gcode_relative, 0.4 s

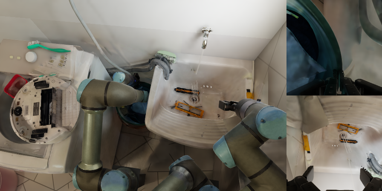R 370 -260 1148, 47 1 -88, -1 100 1, 88. L 696 252 534, 34 -28 -90, 94 2 35, 5. Camera 80 -21 1929, 34 15 -93, 14 -98 -11

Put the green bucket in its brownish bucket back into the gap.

T2 G91 G1 X5.1 Y-2.0 Z-9.0 A-0.1 B-1.7 C0.0 S0.0
